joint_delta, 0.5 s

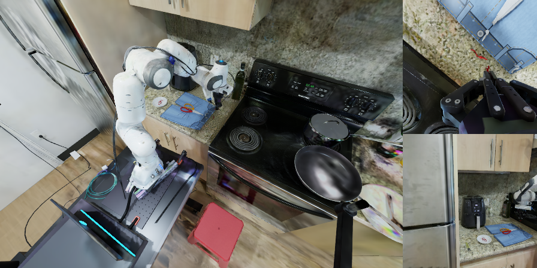R joints -20 14 -1 -119 0 135 29, 543 -211 87, 0 0 -100, 80 61 0, 7. Camera -260 -488 881, 54 27 -80, 44 -90 -1

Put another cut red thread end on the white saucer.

R508487504486498501505493
